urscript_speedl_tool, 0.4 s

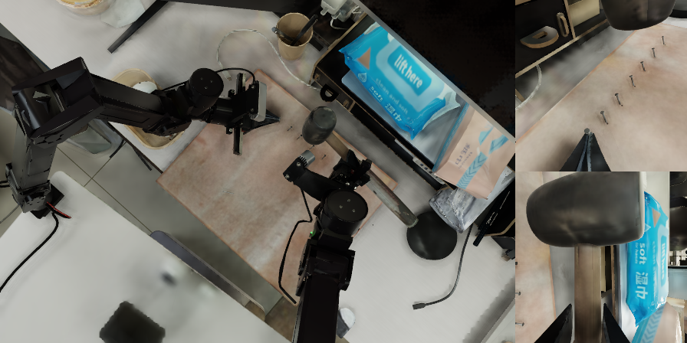R 168 879 183, 27 51 81, 41 -83 38, 20. L 36 984 290, 92 40 -4, -4 1 -100, 1. Camera 1022, 0 98 18, 100 0 0

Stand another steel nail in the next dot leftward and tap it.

speedl(in_tool([0.000, 0.000, 0.000, 0.00, 0.00, 0.00]), a=5) # right
rq_move(255) # right
speedl(in_tool([-0.005, 0.002, 0.005, 0.00, 0.00, 0.00]), a=5) # left
rq_move(255) # left
